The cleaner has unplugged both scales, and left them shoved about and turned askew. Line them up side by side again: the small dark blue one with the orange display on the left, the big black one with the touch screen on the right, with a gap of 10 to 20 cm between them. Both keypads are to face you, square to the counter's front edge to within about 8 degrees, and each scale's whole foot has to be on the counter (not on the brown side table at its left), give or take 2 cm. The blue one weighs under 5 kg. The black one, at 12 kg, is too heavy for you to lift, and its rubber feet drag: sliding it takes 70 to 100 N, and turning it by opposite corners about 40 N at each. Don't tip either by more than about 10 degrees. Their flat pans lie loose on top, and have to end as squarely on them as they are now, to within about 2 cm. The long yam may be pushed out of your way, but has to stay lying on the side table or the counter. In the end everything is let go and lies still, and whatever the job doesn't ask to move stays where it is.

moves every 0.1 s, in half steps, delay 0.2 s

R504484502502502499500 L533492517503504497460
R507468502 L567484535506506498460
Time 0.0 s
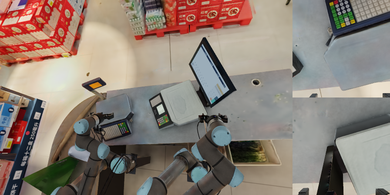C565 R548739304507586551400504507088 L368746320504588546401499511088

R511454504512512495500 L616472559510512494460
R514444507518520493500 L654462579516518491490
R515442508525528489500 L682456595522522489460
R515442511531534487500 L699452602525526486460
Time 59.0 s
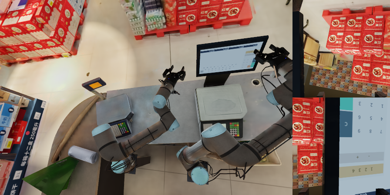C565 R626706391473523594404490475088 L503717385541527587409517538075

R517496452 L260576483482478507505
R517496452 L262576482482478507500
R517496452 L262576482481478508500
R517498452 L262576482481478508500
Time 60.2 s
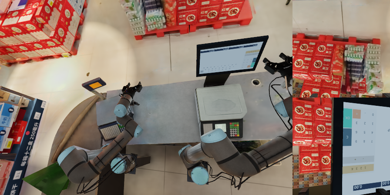C565 R633705374473523594404490475088 L418743378514548586401513509087

R515498450 L261576477481478508500
R515498450 L262576476482478507500
R515498450 L262576476484480509500
R515498450 L262576476484480509500
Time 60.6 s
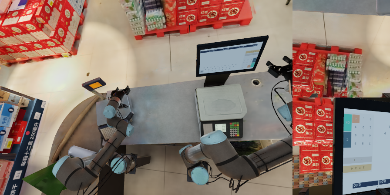C565 R635704368473523594404490475088 L390751376504556583400509498087

R517498452 L262576476484480509500
R517498452 L263574478485482507500
R515498453 L268574477487482506500
R515496453 L273572477487484506500
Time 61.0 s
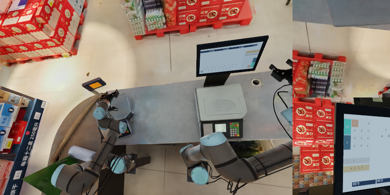C565 R637704362473523594404490475088 L362760373495561579401506490087

R513494457 L292566480488486505500
R512494461 L310562480490488503500
R510496468 L341550485493492504500
R508496472 L366542488494494502500
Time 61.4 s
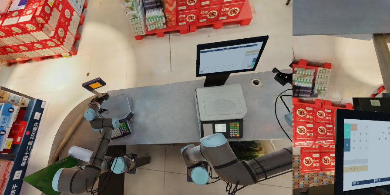C565 R639704357473523593404489475088 L336769371488565575401502483087

R504496481 L406528491
R502496487 L438518495
R502498493 L463510497
R500498497 L480506498
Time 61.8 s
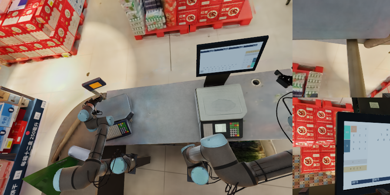C565 R640704353473523594404489475088 L320774369486567573402501480087

L489504499
L492502499
L494502500
hold
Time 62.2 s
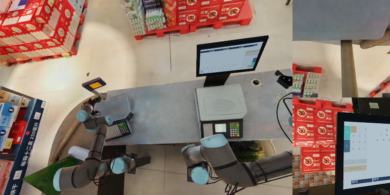C565 R640703353473523594404490475088 L317774369485567573402500480087

hold
hold
hold
hold
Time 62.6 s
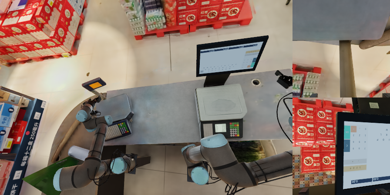C565 R640703353473523594404490475088 L316775369485567573402500480087

L496504527500498500465
L490508553500498500465
L482510575500498500465
L480512591
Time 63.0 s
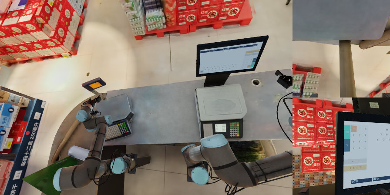C565 R640703353474523594404490475088 L316775370485567573402500479087

L480512585500498500475
L480512575500498500489
L484508553
L490506535
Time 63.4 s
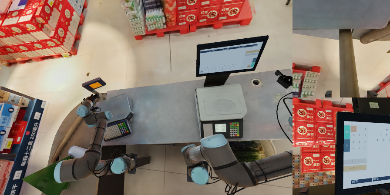C565 R640703353473523594404490475088 L314776379485567572402500479052

L494504518
L496502508
L498502504
hold
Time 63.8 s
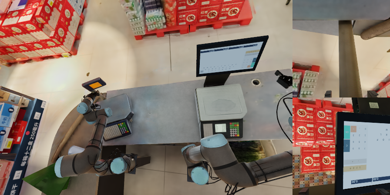C565 R640703353473523594404490475088 L313777384484567572402500478052

hold
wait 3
L500500500500500500460
L500500500500500500460
L500500500500500500460
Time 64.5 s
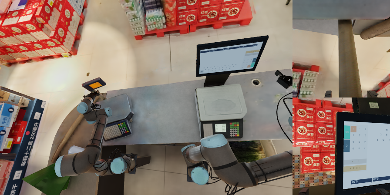C565 R640703353473523594404490475088 L312777385484567572402500478052

hold
L500500500500500500460
L499500498500500500467
L499500498500500500466
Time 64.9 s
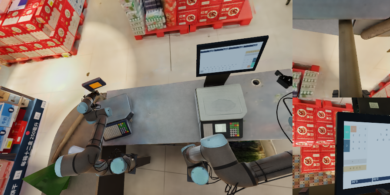C565 R640703353473523594404490475088 L312777385484567572402501478033

L499500498500500500466
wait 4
L509500498
L509500498
L510494497
L512490495
L513486494
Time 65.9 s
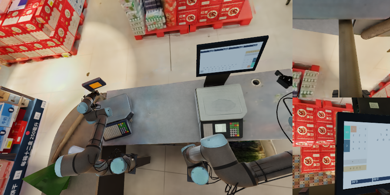C565 R640703353473523594404490475088 L313777385484567573402501478034

L514482491
L512478490
L514476488
L512474490
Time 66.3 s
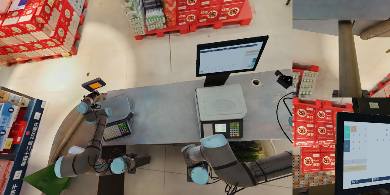C565 R640703353473523594404490475088 L313776384484567572403500477033

L514472491
L517476499503504500490
L524480506503506500490
L531484515503510500490
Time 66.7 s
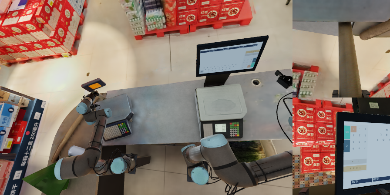C565 R640703353473523594404490475088 L313774382484568572403500478033

L538486523503512500490
L538488523503512500490
L540490526502514499490
L542490528500514500490
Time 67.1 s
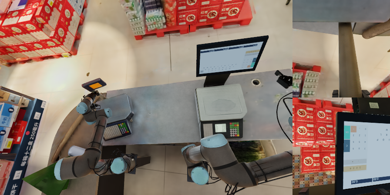C565 R640703353473523594404490475088 L316773383485567572402500480033

L546490529502514499490
L540490526503512500490
L543490526503512500490
L543488526503512500490
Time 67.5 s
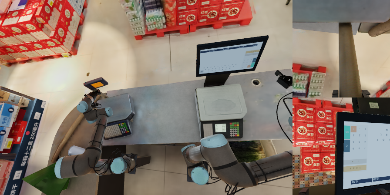C565 R640703353473523594404490475088 L320773386489568573401500485034

L547488528503514500490
L542488525503512500490
L543488523503514500490
L543490523503514500490
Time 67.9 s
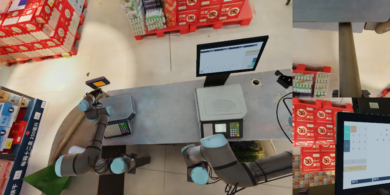C565 R640703353473523594404490475088 L324773388492568573401500489034

L548488525503514500490
L542490522503512500490
L545488522503512500490
L545488522503512500490
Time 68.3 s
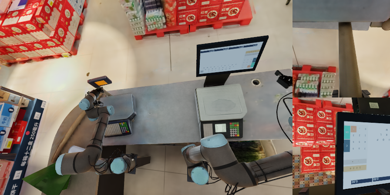C565 R640703353473523594404490475088 L328773391496568573400500494034

L548488522503514500490
L542490519502512499490
L545490519502512499490
L547490521502514499490
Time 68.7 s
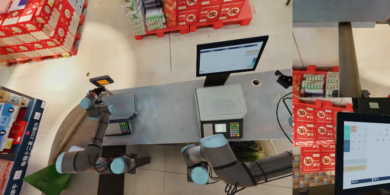C565 R640703353473523594404490475088 L332773393499568574400500498034

L549490521503514500490
L544490518503512500490
L547488518503512500490
L547488518503512500490
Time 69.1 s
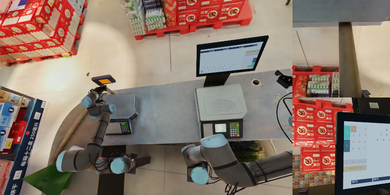C565 R640703353473523594404490475088 L337773395502568574400500503034

L550488518503514500490
L545490517502512499490
L547490515502514499490
L548490517502514499490
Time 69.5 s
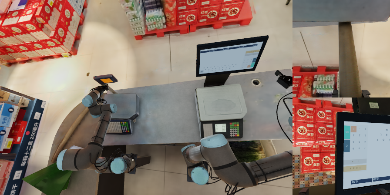C565 R640703353473523594404490475088 L341773397505568574400500507034

L553490516503514500490
L546490514503512500490
L547490512503512500490
L549490514503512500490
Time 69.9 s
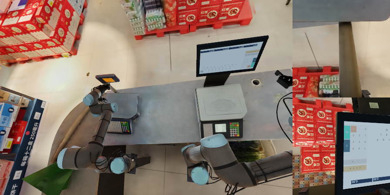C565 R640703353473523594404490475088 L346773398509568573401500512034

L553490513502514499490
L546490511502512499490
L549490511502514499490
L549490511502514499490
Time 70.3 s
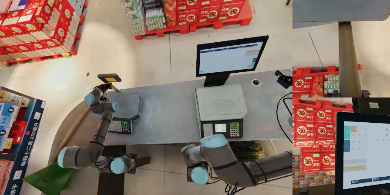C565 R640703353473523594404490475088 L350773400512567573401500516034

L552490511503514500490
L547490510503512500490
L549490508503512500490
L549490508503512500490
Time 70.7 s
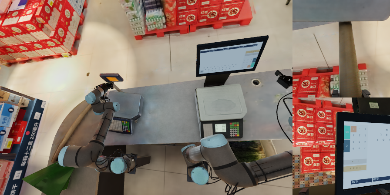C565 R640703353473523594404490475088 L355773401516568572402500521034

L552492509502514499490
L546492508502512499490
L548492507502514499490
L551492507500514500490
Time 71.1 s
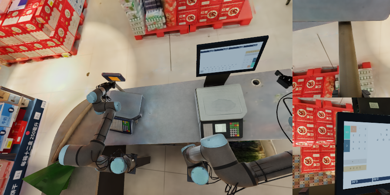C565 R640703353473523594404490475088 L360773401518567572403500525034

L555492506500514500490
L549492505500512500490
L551492504502512499490
L551492504502512499490
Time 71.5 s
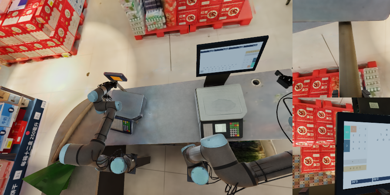C565 R640703353473523594404490475088 L365773402522568570404500529034

L559490502503516500490
L555490503502514499490
L554492502502514499490
L552492500502514499490
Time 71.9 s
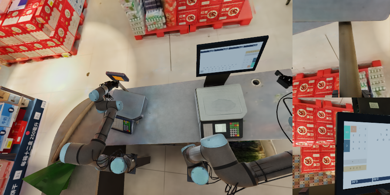C565 R640703353473523594404490475088 L369773403525567570406500533034

L555492500502514499490
L550492500502512499490
L550494500500512500490
L551494499500512500490
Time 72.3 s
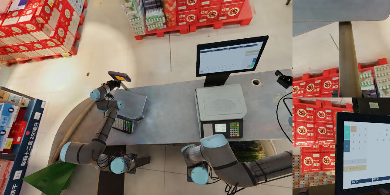C565 R640703353473523594404490475088 L374772403528567568407501538034

L554494499500514500490
L548494498502512499490
L550494497502514499490
L551494496502514499490
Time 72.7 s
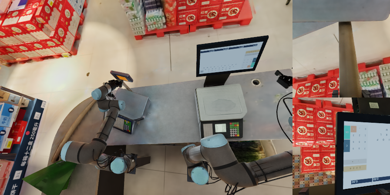C565 R640703353473523594404490475088 L379772403531567567409500542034

L553494494502514499490
L549494496503512500490
L562492492503516500490
L566492491502516499490
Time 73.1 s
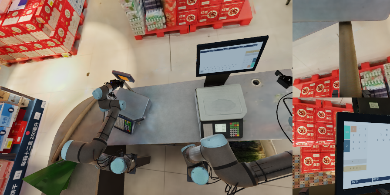C565 R640703353473523594404490475088 L383772403533567566410501545034

L568492490502518499490
L572490489502518499490
L575490486502518499490
L563492488500516500490
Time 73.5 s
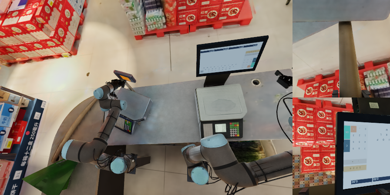C565 R640703353473523594404490475088 L387773402536567565412500548034

L568490487500516500490
L571490485503518500490
L572490483502518499490
L565488484502516499490
